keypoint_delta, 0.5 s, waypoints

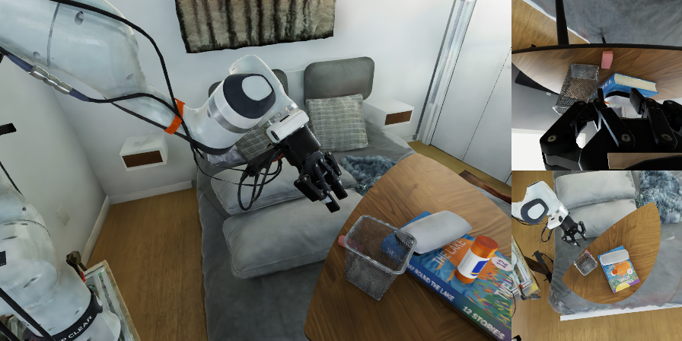R 165 345 405, 57 71 -42, 58 1 81, 41. Camera 451, -1 55 84, 100 2 0

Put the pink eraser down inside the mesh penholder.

R492529498497500496503499503
